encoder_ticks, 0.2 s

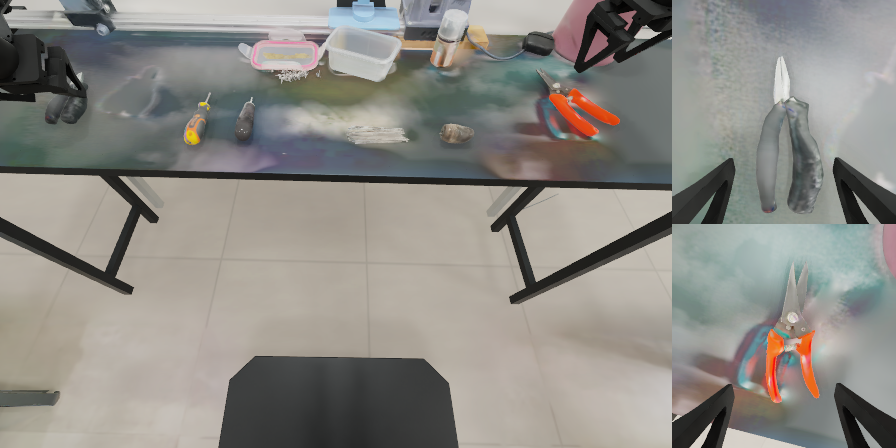R joints -78 47 72 -60 -79 10 89, 675 -389 90, 8 3 -100, 36 -93 0, 77. L joints 64 -64 -71 79 82 23 -58, 637 484 35, 44 7 -90, 16 -99 0, 77. Torso joints 120. Base. Camera 219 24 363, 49 -1 -87, 1 -100 2
1160,2584,2867,1365,1147,2161,3062,77,2780,1321,1246,2951,2984,2311,1393,77,120,0,0,2048

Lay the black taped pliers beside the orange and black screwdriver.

1160,2584,2867,1365,1147,2161,3062,78,2773,1321,1246,2947,2985,2309,1402,78,120,0,0,2048
